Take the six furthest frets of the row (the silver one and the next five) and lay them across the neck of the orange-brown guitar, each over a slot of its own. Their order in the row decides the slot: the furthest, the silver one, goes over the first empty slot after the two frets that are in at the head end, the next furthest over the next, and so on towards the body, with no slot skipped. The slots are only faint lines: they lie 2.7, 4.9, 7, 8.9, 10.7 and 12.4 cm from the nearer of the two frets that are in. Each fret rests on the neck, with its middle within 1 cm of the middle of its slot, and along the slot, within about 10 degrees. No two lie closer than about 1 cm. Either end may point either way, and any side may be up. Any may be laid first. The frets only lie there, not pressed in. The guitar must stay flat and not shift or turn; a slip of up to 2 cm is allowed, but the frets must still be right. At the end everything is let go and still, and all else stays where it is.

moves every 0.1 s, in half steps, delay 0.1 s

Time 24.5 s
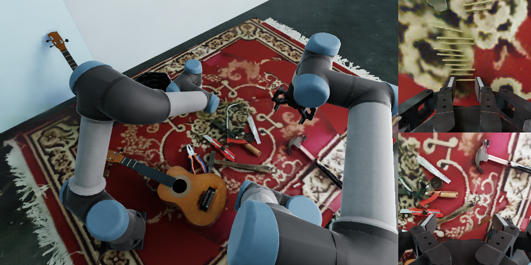C558 R578668370501600497577497437085 L491741438501600499415500447029

L465434451501492502490
L442414416502486503490
L414408377504478505490
L396408348505472506490
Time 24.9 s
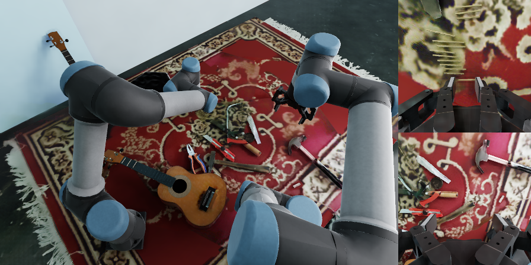C558 R578668370501600497577497437085 L487735434500600500417500444029

L382418326506466508490
L373428313506462508490
L368440307509460509490
L366448303509458509490
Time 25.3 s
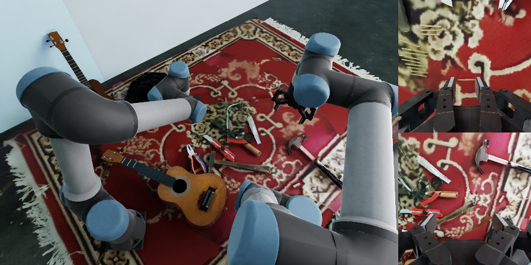C558 R578668370501600497577497437085 L472723411497600502426499432029

L363458300509456509490
L363466300509456509490
L361474300507458510490
L359482298507458510490
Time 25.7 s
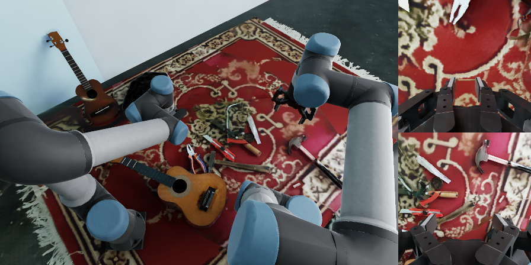C558 R578668370501600497577497437085 L458718390493600504438499422029

L362494301507462510490
L364504305506466508490
L383518330505472506490
L398530354504480505490
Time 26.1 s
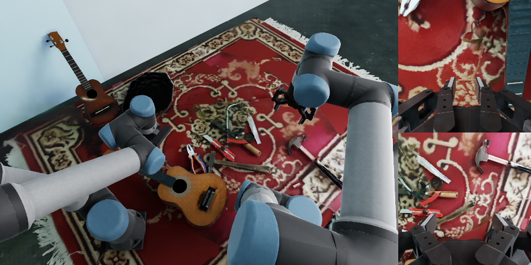C558 R578668370501600497577497437085 L441716366489599505452499412029

L426536393502486503490
L446538425501492502490
L467534455
L481528474
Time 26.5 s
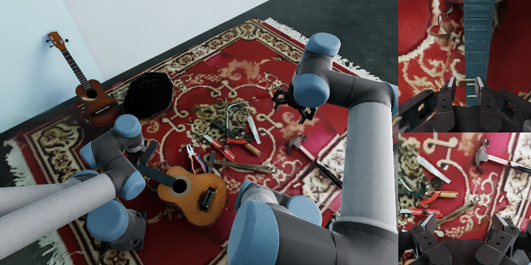C558 R578668370501600497577497437085 L431719352487599506458500409029

L491520487
L495512494
L499508496
L502504499
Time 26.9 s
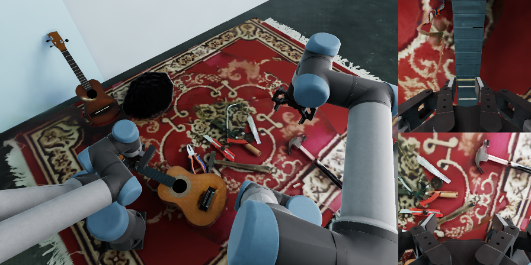C558 R578668370501600497577497437085 L429722349487599505458499409029

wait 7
L498502497
L496504495500502500490
L495504494
L497504492
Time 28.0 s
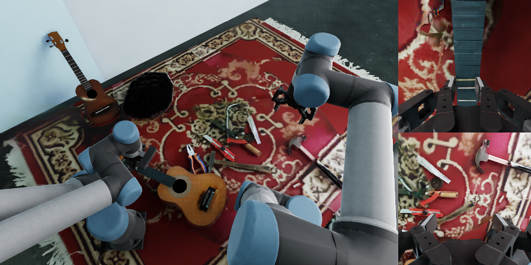C558 R578668370501600497577497437085 L429723349487599506458499409029

L496502495501502502514
L498500497501502502510
L508484511500502500510
L518470524500504500510
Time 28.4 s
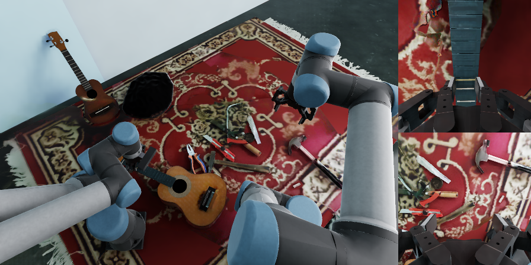C558 R578668370501600497577497437085 L429723348486599506457500409030

L548460567499510498509
L576456605498516497500
L604464647496524495500
L623472675495530494500
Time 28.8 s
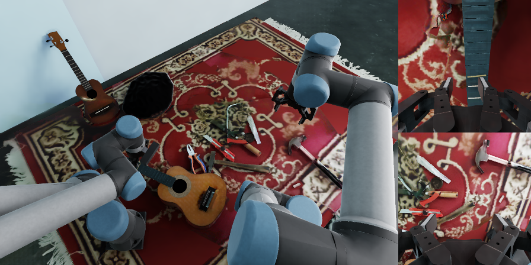C558 R578668370501600497577497437085 L434719355487599506454499411039

L636486693494536492500
L643498702493540490500
L646508706493542490500
L645518708493544490500
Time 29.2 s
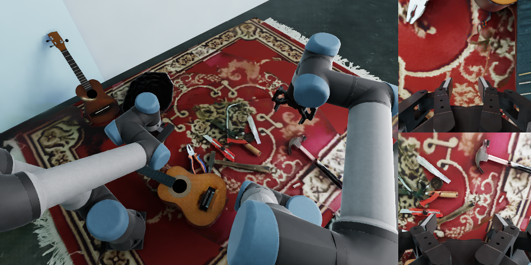C558 R578668370501600497577497437085 L451717379491599504440498420039

L645526708493544490500
L645534708493544490500
L643544705493544490500
L642552704493542490500
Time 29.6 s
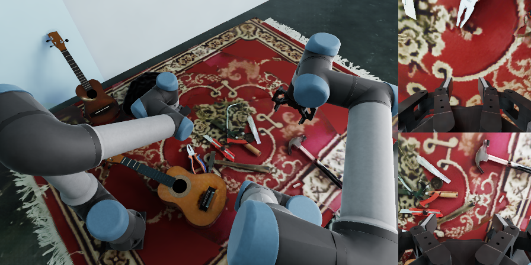C558 R578668370501600497577497437085 L469720403495600502426498432039

L637568697494540492500
L631580689494536492500
L610590660495530494500
L589596631496522495500
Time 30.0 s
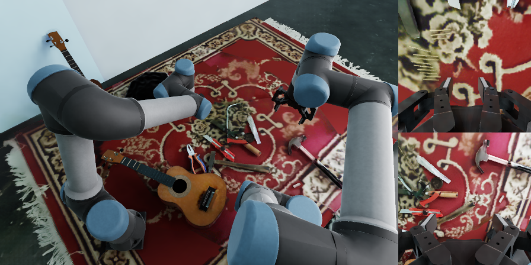C558 R578668370501600497577497437085 L483727423498600500417499444039

L561586592498514497500
L540574562499508498500
L522554538
L512540523
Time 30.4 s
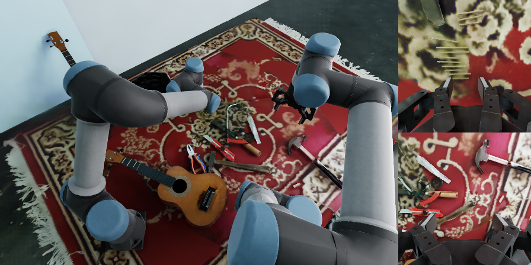C558 R578668370501600497577497437085 L492737435500600499413499450039

L506524515
L503514510
L501506509
L500502507
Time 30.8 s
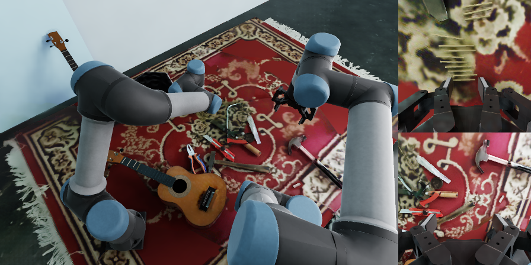C558 R578668370501600497577497437085 L493741437500600499413499451039

L500500507
L499500506
L501500504
hold
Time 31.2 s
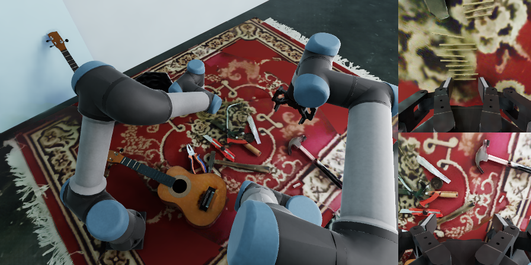C558 R578668370501600497577497437085 L493741438500600499413499451039

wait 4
L499504498
L498508497
L498510497
L498512497
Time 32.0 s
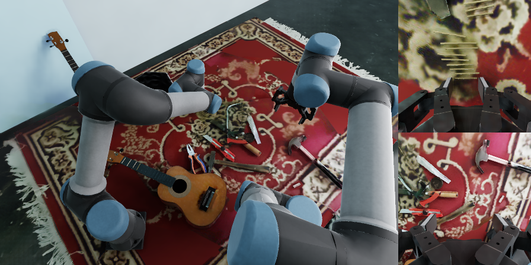C558 R578668370501600497577497437085 L493741438500600499413500450039

L498510497500498500500
L498508497
L498506497500498500495
L498504497500500500495
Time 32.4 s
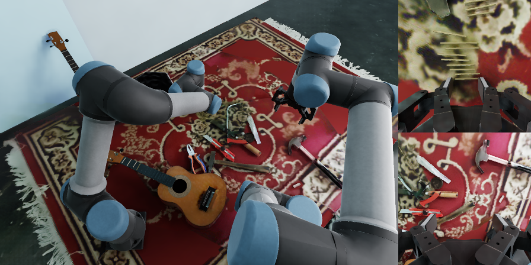C558 R578668370501600497577497437085 L493742438500600500413500450039

L498502497500500500490
L498500497498500501490
L498500497498500501494
L500500500500500500500
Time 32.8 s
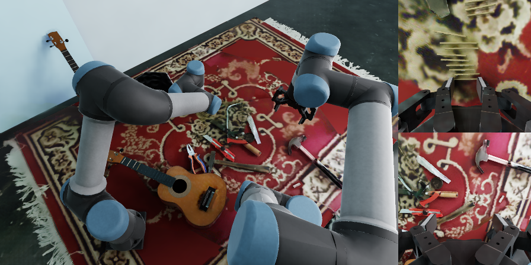C558 R578668370501600497577497437085 L493742438500600500413500450033

L500500500500500500504
hold
hold
L494480492500498500468
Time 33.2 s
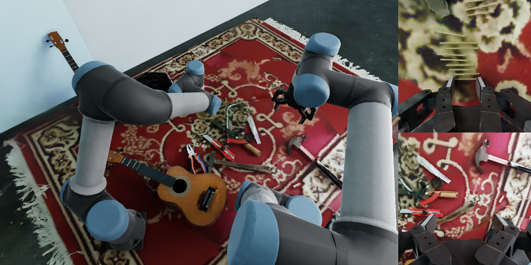C558 R578668370501600497577497437085 L493742438500600500413500450033

L491460484500498500466
L467432447501492502464
L445408414502486503464
L419402374504476505475
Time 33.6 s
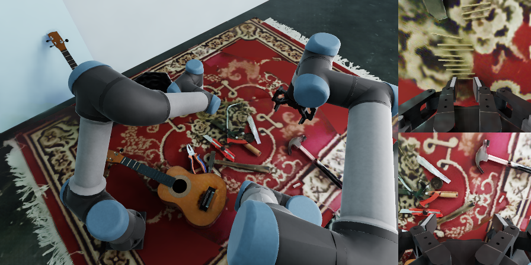C558 R578668370501600497577497437085 L492739436500600500414500449017

L500500500500500500490
L500500500500500500500
L517518527
L511510519
